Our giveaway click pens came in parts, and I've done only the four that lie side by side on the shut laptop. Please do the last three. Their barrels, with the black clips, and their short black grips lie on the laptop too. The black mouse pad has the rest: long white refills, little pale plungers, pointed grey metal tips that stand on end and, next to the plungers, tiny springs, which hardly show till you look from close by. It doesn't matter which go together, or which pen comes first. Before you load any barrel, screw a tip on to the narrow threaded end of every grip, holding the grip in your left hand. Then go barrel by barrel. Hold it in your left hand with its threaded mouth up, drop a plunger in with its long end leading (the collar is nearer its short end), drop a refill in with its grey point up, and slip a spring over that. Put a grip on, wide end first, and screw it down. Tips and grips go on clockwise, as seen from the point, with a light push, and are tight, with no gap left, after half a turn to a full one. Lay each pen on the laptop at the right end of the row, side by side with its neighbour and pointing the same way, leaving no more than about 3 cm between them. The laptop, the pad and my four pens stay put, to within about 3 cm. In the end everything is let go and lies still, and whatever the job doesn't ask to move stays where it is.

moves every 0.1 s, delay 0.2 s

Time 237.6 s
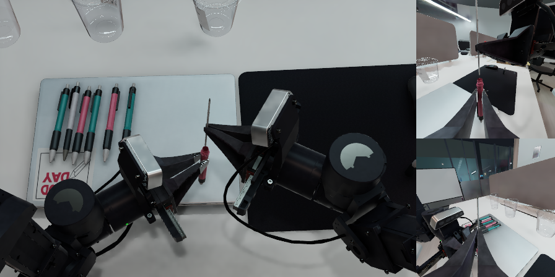C564 R497665333411499546545511588002 L498682334586498551551492414010

R499518498
R500512499
R500506500
R500504500
R500504500500501500513
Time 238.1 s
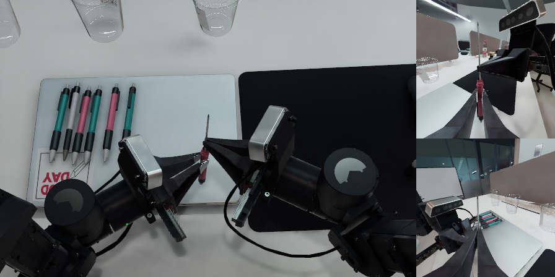C564 R497671332411498545545511589002 L498682334586498551551492414010

R500504500499501500513
R500504501499501500508
R500504501
R500503500
hold
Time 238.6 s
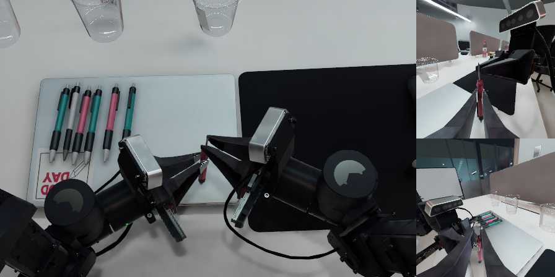C564 R496672332411498546545511589014 L498682334586498551551492414010

hold
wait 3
R505500498
R510499495
R520500495494502495500
R528502496488505491500
